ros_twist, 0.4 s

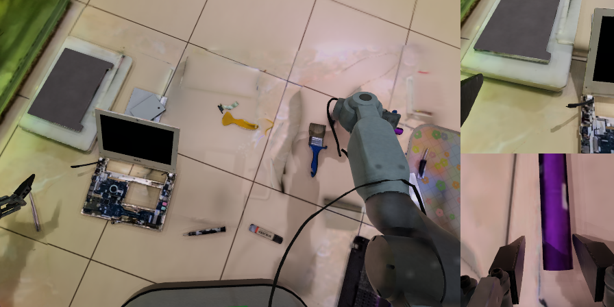R 551 -526 38, 22 -54 -81, -90 22 -38, 39. L 356 461 236, 81 -11 -58, -13 -99 0, 101. Camera 301 -3 793, 17 -7 -98, -2 -100 7

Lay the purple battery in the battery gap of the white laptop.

right_twist: {linear: {x: 0.004, y: -0.013, z: -0.023}, angular: {x: 0.00, y: 0.00, z: 0.00}}
right_gripper: {position: 0.038}
left_twist: {linear: {x: 0.000, y: 0.000, z: 0.000}, angular: {x: 0.00, y: 0.00, z: 0.00}}
left_gripper: {position: 0.101}
